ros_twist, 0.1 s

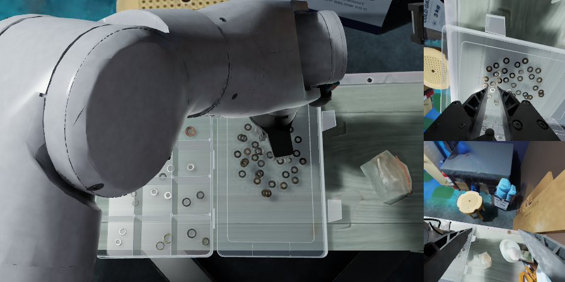R 457 -193 276, 54 9 -84, 15 -99 0, 82. L 403 22 30, -1 15 -99, -98 -21 -3, 17. Camera 149 5 843, 28 10 -96, 3 -99 -10

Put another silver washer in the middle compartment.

right_twist: {linear: {x: 0.000, y: 0.000, z: 0.000}, angular: {x: 0.00, y: 0.00, z: 0.00}}
right_gripper: {position: 0.082}
left_twist: {linear: {x: -0.003, y: -0.001, z: 0.003}, angular: {x: 0.01, y: 0.01, z: -0.06}}
left_gripper: {position: 0.000}
